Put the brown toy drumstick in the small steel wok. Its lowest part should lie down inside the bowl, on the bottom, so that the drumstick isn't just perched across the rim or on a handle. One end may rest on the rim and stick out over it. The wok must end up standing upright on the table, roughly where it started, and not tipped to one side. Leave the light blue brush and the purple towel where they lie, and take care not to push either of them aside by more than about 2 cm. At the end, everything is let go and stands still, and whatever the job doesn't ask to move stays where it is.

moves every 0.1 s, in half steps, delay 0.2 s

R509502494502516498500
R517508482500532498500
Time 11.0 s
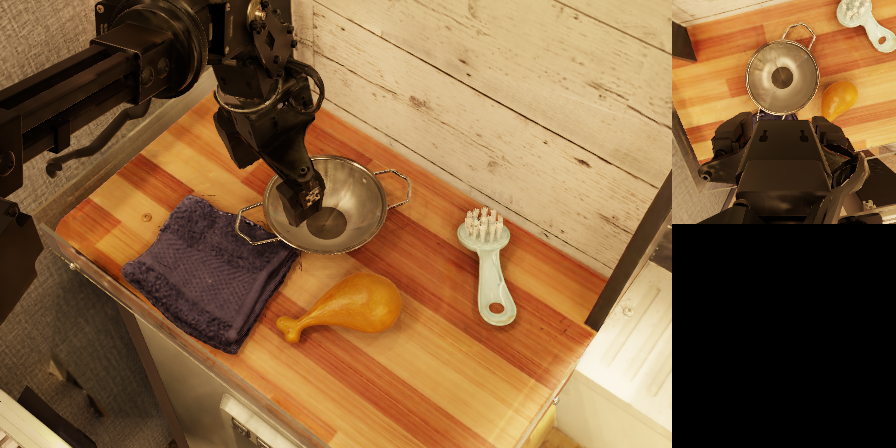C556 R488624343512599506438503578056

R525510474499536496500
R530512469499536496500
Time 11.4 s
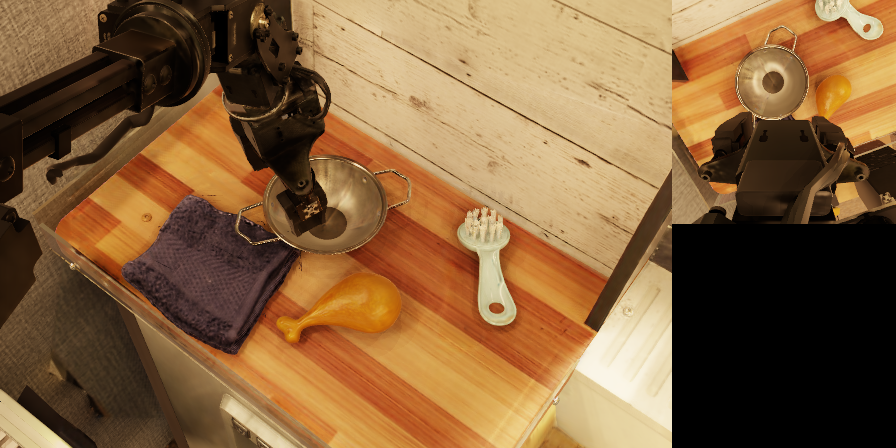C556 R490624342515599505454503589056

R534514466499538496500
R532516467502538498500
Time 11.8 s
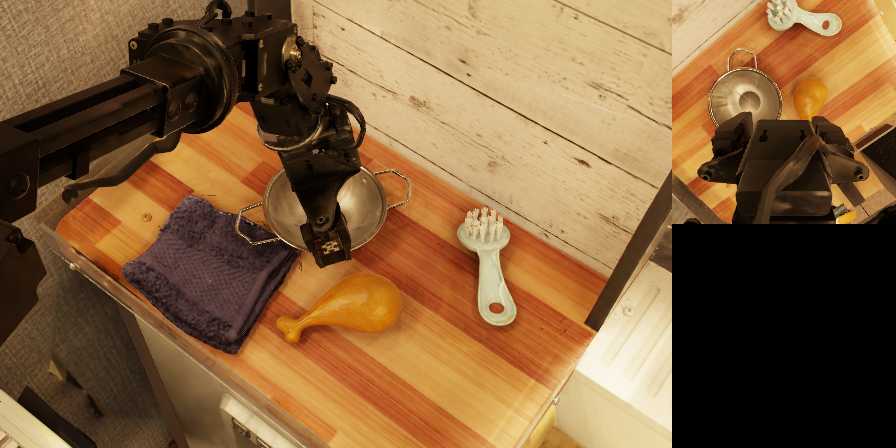C556 R497626337520598502479502598056

R520516477498524498500
R514516479498522500500
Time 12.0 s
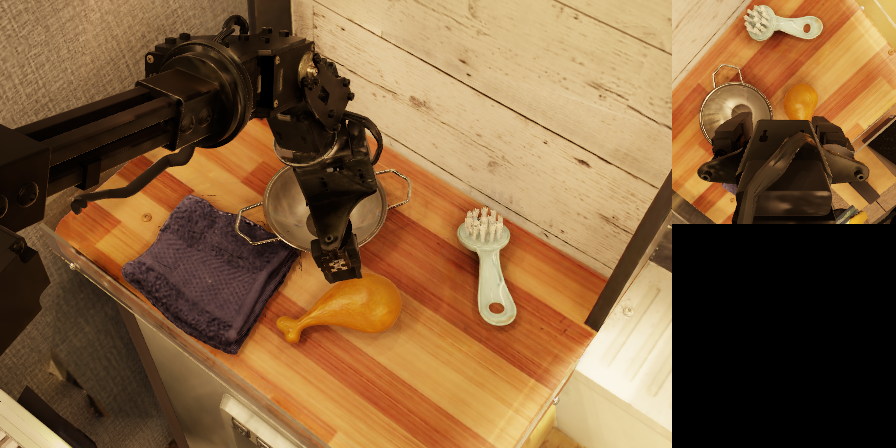C556 R500627335522598501492501600056

R514518479498526500500
R512520479496524501500
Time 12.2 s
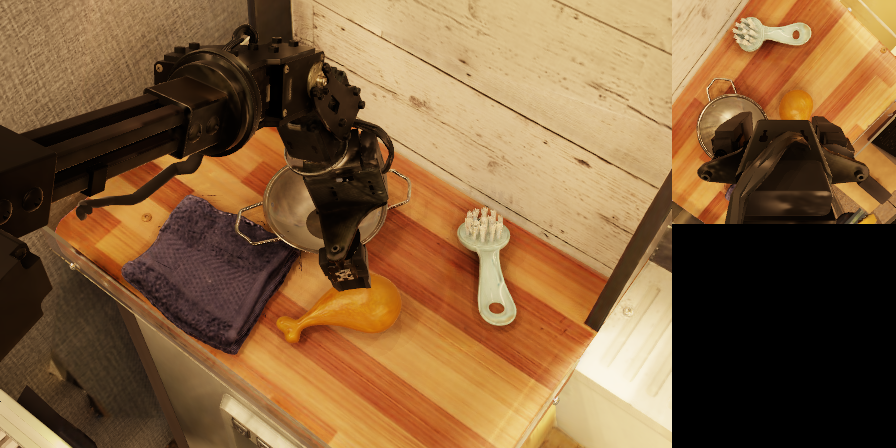C556 R501628334524597501499499600056

R507516484496514501500
R507516484496518501500
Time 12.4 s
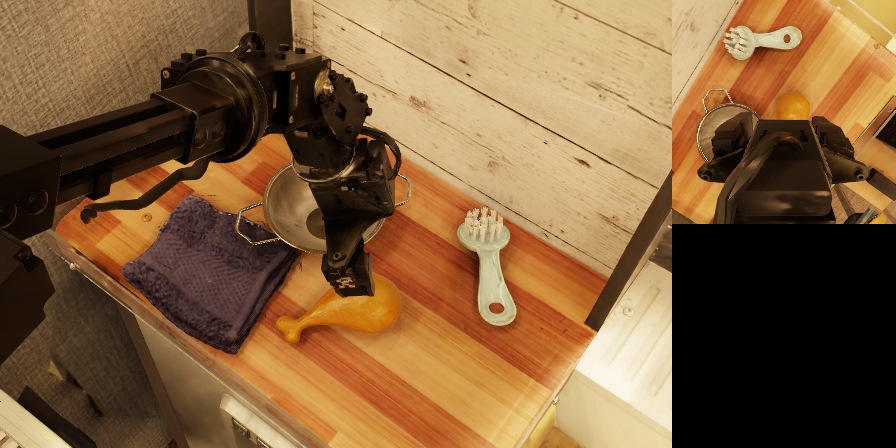C556 R503628333525597500508498600056

R507520484498528500500
R507520484496524501500
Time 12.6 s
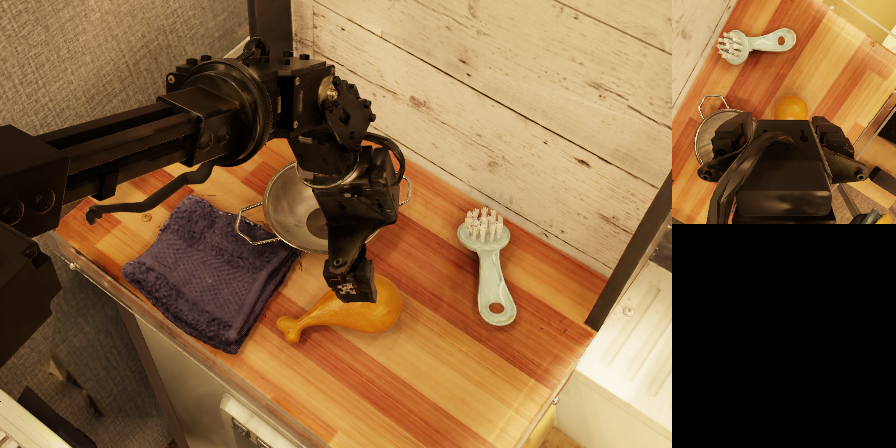C556 R503629332525597499512498599056

R505520485496528499500
R505520485498536498500
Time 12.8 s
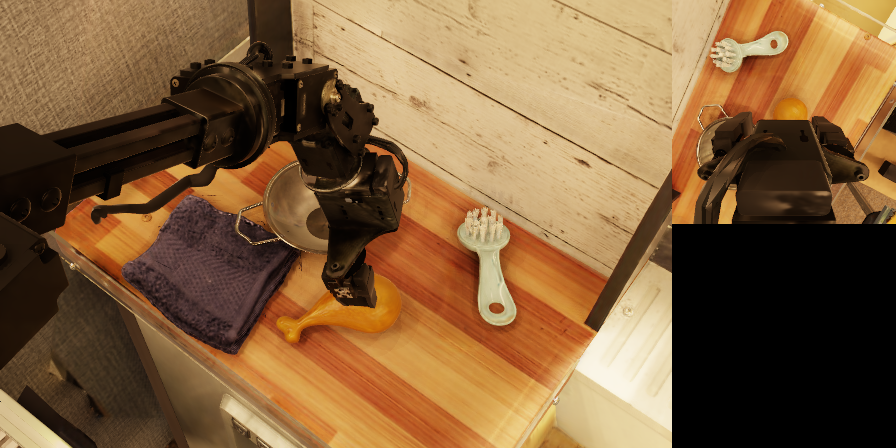C556 R504630332526597497521497598056

R501516487496520501500
R500512490495506503500
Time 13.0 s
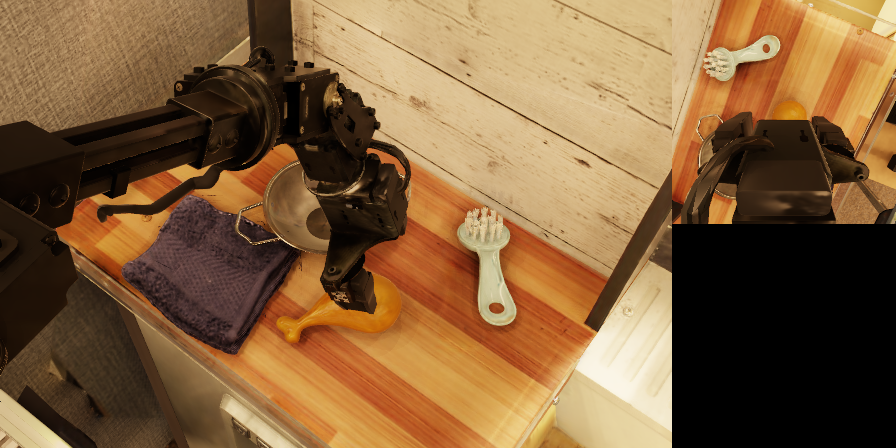C556 R505631331527596495532496595056

R500508490496504503500
R498508490496504503500
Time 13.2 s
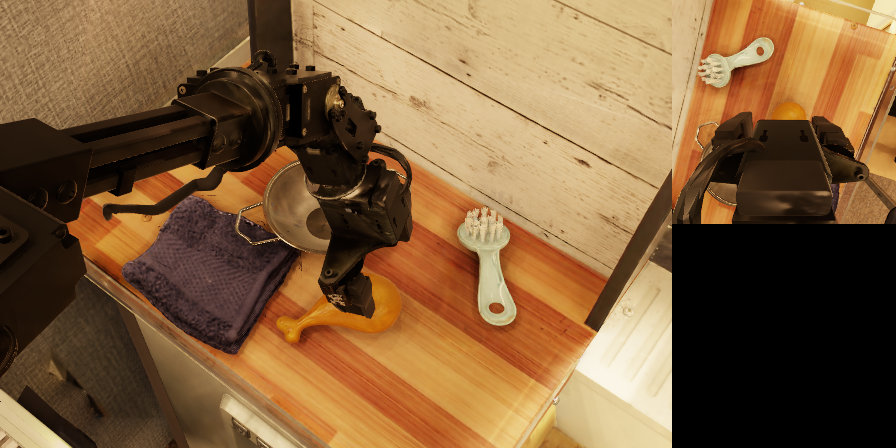C556 R505632331527596494536496593056

R498508492496502503500
R500508490495502503500
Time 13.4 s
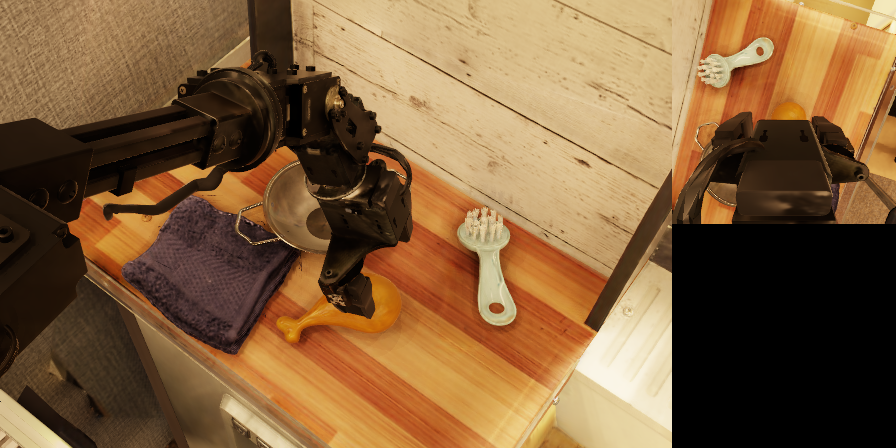C556 R505632331527596494536496593056

R498508492
R499506494
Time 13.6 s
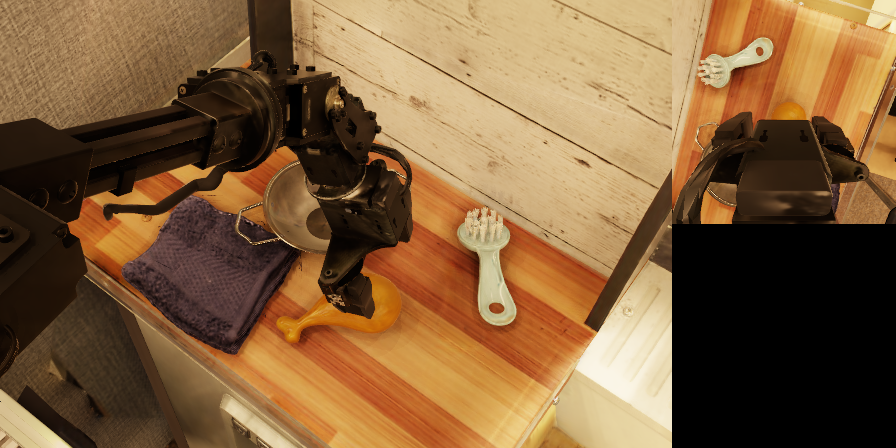C556 R505632331527596494537496593056

R499502496
hold
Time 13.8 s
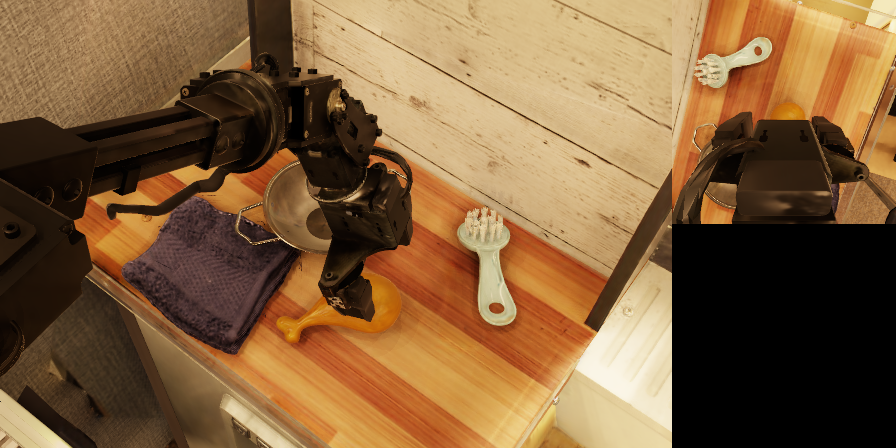C556 R505632330527596493537497593056

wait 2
R500506498
R502512498
R502516498
R502516498
